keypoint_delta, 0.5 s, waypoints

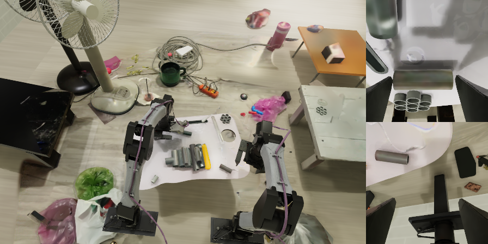R 309 858 329, 3 99 14, 92 3 -38, 86. L -114 963 565, 0 100 1, -10 1 -100, 86. Camera 985, 2 84 55, 100 -2 0

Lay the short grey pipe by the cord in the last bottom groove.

R500500500496500502504500498 L500500500504499554494500447
